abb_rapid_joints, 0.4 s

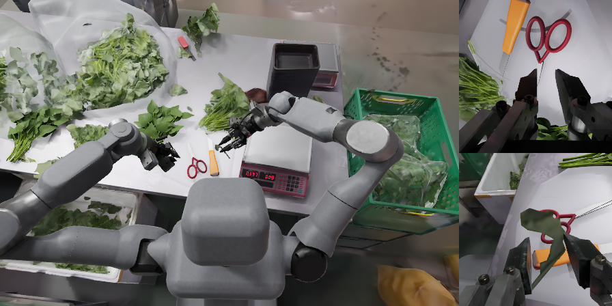R joints -109 -61 65 92 98 1 -58, 422 33 180, -23 74 -63, 97 18 -15, 35. L joints 64 31 -45 -125 -28 -22 54, 364 207 186, 24 -34 -91, -50 76 -42, 19. Camera -86 -6 1095, 47 1 -88, 2 -100 0
T_ROB_R: MoveAbsJ [-108.9,-61.0,64.5,92.2,97.7,0.9,-58.1], vmax, fine, tool0;
T_ROB_R: g_MoveTo 34.7;
T_ROB_L: MoveAbsJ [63.6,31.3,-45.3,-125.0,-27.5,-21.6,54.4], vmax, fine, tool0;
T_ROB_L: g_MoveTo 18.8;

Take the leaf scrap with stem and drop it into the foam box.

T_ROB_R: MoveAbsJ [-113.6,-62.5,66.6,88.9,99.1,3.7,-58.6], vmax, fine, tool0;
T_ROB_R: g_MoveTo 30.1;
T_ROB_L: MoveAbsJ [73.3,35.3,-54.2,-122.1,-26.2,-25.3,45.4], vmax, fine, tool0;
